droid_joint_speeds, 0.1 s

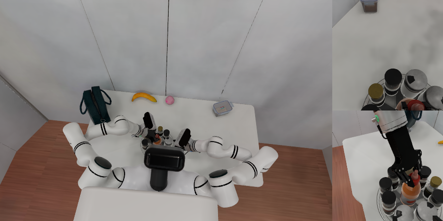R joints 34 71 -129 -132 -120 -55 190, 252 -50 206, 23 56 -80, 93 -38 0, 64. L joints -41 -79 130 108 113 57 -178, 317 52 161, 20 -49 -85, -92 -38 0, 29. Camera -153 -22 1312, 50 3 -87, 9 -100 2

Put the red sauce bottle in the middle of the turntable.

[0.00, 0.00, 0.00, 0.00, 0.00, 0.00, 0.00, 0.00, 0.03, -0.05, 0.02, -0.05, 0.04, -0.02, 0.05, 1.00]
